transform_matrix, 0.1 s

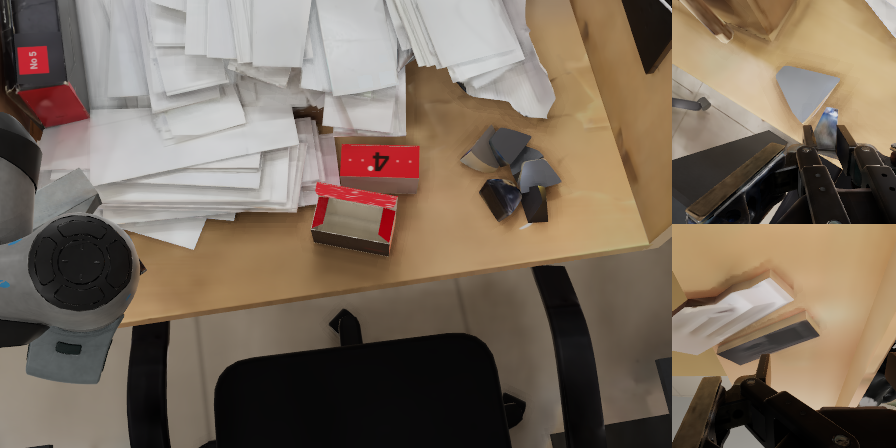R 353 -506 403, 51 -1 -86, -1 100 -2, 87. L 228 288 56, 18 34 -92, 51 -83 -20, 22. Camera 6 -11 861, 32 0 -95, -13 -99 -5
right matrix: -0.861 -0.013 0.508 0.353 -0.019 1.000 -0.007 -0.506 -0.508 -0.016 -0.861 0.403; gripper: 0.087
left matrix: 0.840 0.511 0.180 0.228 0.435 -0.835 0.337 0.288 0.323 -0.205 -0.924 0.056; gripper: 0.022

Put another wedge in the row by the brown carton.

right gripper: 0.088
left matrix: 0.844 0.498 0.202 0.240 0.437 -0.854 0.282 0.271 0.313 -0.149 -0.938 0.054; gripper: 0.000
